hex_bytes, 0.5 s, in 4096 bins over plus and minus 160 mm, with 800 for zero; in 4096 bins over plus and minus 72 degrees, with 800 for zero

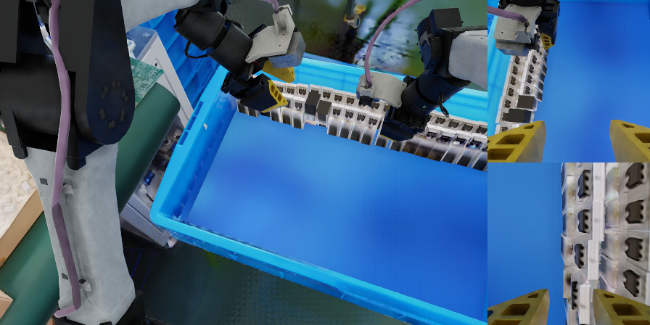R 191 652 399, -30 94 14, 37 -2 93, 30. L -6 489 378, 67 72 -21, -28 -2 -96, 46. Camera 745, -13 88 45, 99 14 0

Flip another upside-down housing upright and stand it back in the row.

9238364867EA80F7F9AC2800800800800800800801
